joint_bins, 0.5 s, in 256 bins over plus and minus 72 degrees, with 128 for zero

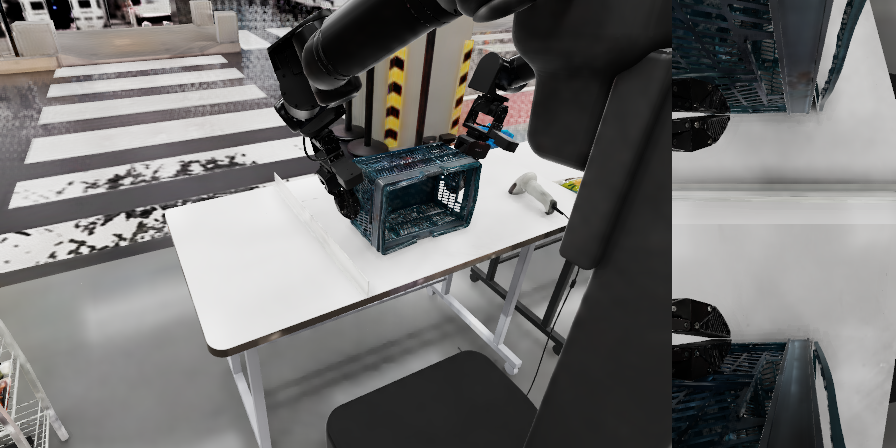R joints -61 -33 86 -42 73 -56 2, 450 -242 65, 1 33 -94, 4 94 33, 0. L joints -61 17 -80 -35 -73 -57 -12, 462 99 68, -1 -33 -94, 4 94 -33, 1. Camera -361 584 660, 74 -39 -55, -47 -88 1

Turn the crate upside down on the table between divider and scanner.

128 130 128 130 128 127 129 5 128 126 128 130 128 127 127 3
